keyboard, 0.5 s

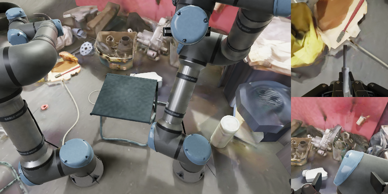R 147 410 619, 17 58 80, 98 -11 -14, 88. L -572 792 856, 0 100 -1, 93 0 -36, 14. Camera 971, 1 78 63, 100 -2 0

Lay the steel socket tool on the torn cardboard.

L> d8 f80 w68 e19 x13
